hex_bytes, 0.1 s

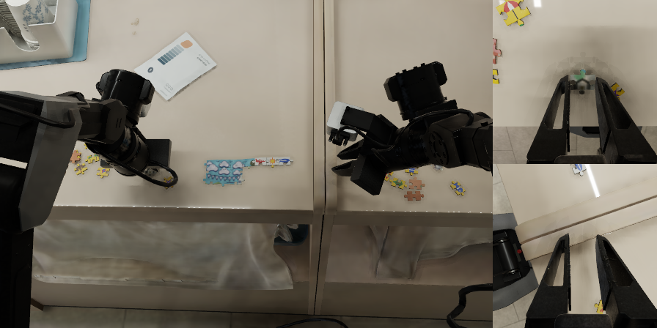R 80 807 397, -60 77 24, 37 0 93, 19. L -231 838 417, 2 98 19, 100 -1 -5, 19. Camera 862, -8 89 44, 100 8 0

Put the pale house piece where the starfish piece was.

800800800800800800C7F81487F7DF7FD81F7FAD6B
